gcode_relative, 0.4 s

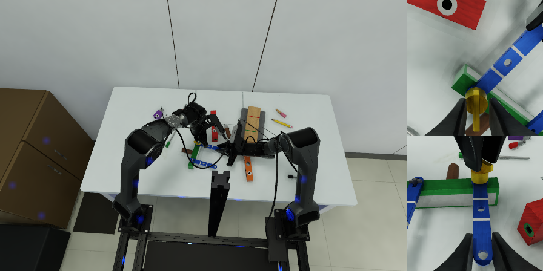R 305 -24 48, 23 86 -46, 97 -26 -1, 18. L 333 70 83, 0 -1 -100, -90 -44 1, 21. Camera -179 21 1016, 49 3 -87, 4 -100 -1

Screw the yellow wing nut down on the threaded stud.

T1 G91 G1 X0.0 Y0.0 Z0.0 A0.0 B0.0 C0.0 S0.0
T2 G91 G1 X-0.2 Y0.4 Z-0.1 A-0.1 B-0.2 C0.2 S10.9
